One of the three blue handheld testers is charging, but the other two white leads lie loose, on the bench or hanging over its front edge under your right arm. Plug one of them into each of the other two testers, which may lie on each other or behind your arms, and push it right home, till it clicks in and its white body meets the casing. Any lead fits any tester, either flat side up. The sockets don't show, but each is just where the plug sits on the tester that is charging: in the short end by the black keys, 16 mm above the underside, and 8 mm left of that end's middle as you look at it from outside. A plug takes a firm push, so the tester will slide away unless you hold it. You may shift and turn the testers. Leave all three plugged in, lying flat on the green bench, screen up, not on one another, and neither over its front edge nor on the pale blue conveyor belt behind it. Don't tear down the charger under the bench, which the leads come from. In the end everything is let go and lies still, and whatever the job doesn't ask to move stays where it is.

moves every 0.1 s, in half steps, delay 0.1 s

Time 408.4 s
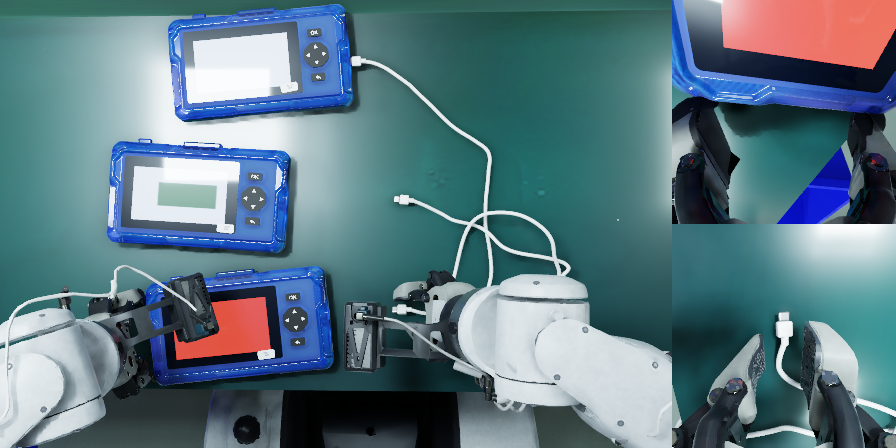C587 R514717228459591501501500600026e606657185 L433719219500600500534501406081e379627171

R501502502500500500474
R501502502500500500486
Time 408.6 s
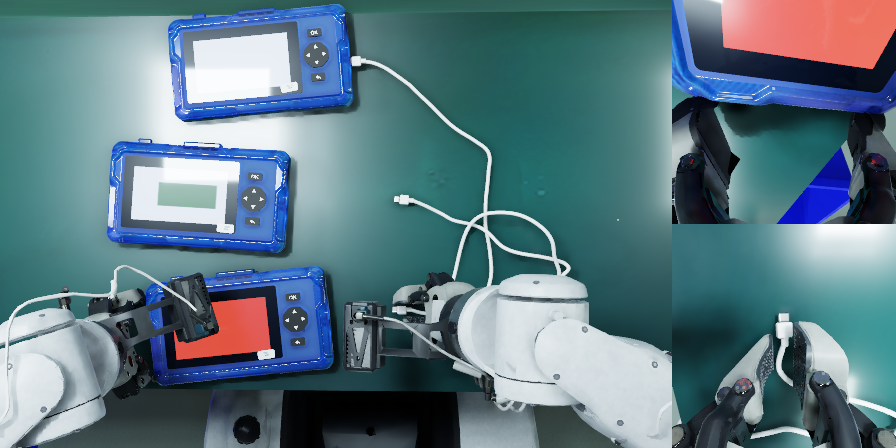C587 R514717228459591501501500600011e606657185 L433719219500600500534501406081e379627171

R501502502500500500490
R501500502500500500490
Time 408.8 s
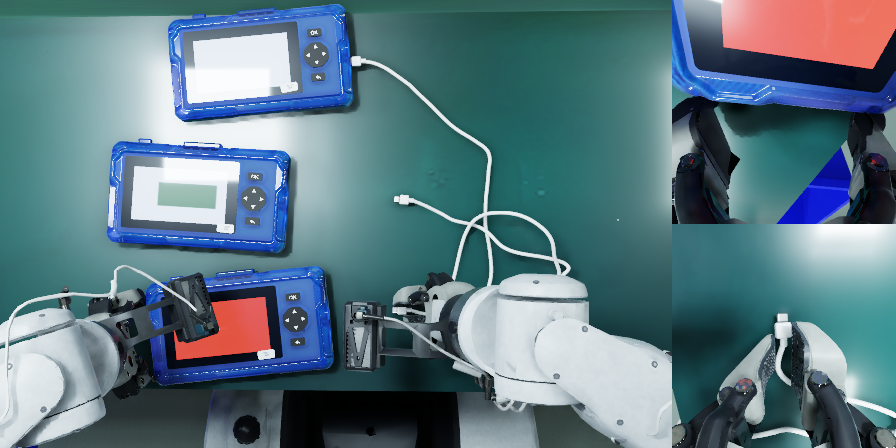C587 R514717228459591501501500600011e606657185 L433719219499600500534501406081e379627171

R501500502500500500489
R497484500509498506490
R493466500520494510490
